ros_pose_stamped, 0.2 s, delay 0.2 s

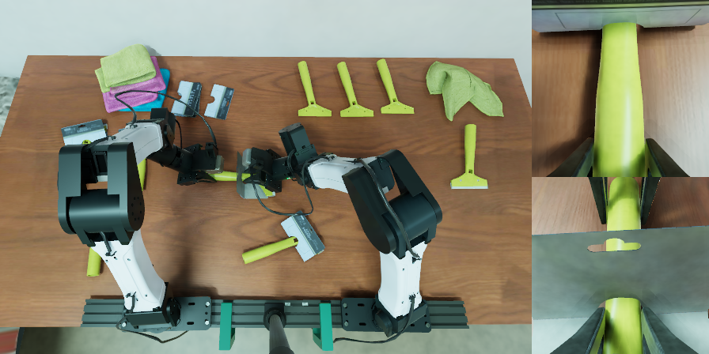R 344 73 20, 1 82 -58, 100 -4 -4, 23. L 348 171 17, -5 -61 -79, -100 6 2, 29. Camera 64 34 794, 34 -1 -94, 0 -100 1
right_pose: {position: {x: 0.3436, y: 0.0732, z: 0.0195}, orientation: {x: -0.647, y: -0.609, z: -0.320, w: 0.329}}
right_gripper: {position: 0.0227}
left_pose: {position: {x: 0.3477, y: 0.1713, z: 0.0174}, orientation: {x: 0.653, y: -0.685, z: 0.214, w: 0.243}}
left_gripper: {position: 0.0288}

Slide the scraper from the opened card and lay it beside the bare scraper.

right_pose: {position: {x: 0.3448, y: 0.0738, z: 0.0174}, orientation: {x: -0.654, y: -0.610, z: -0.321, w: 0.313}}
right_gripper: {position: 0.0000}
left_pose: {position: {x: 0.3516, y: 0.1791, z: 0.0805}, orientation: {x: 0.749, y: -0.585, z: 0.231, w: 0.207}}
left_gripper: {position: 0.0440}
